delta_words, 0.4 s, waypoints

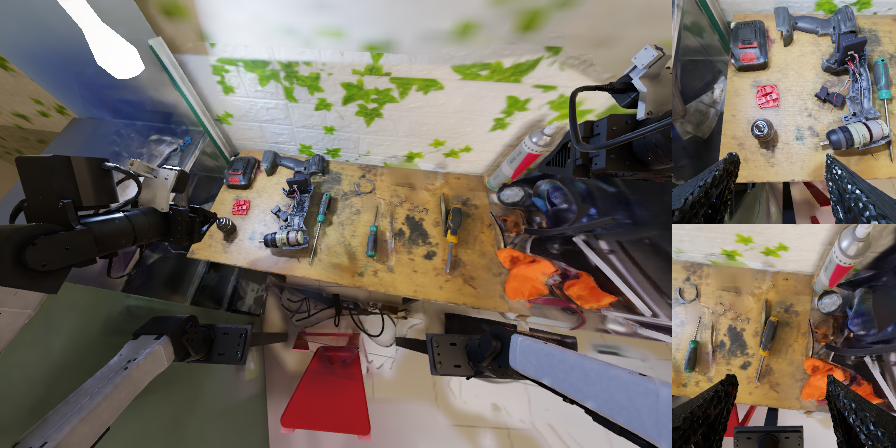R 353 265 227, 2 90 44, 100 1 -7, 71. L -303 384 220, 15 78 61, 97 -1 -22, 67. Camera 561, -3 89 45, 100 3 0

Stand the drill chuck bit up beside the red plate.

R right 0 close 1 L right 2 up 1 away 1 tipaway 1 open 1
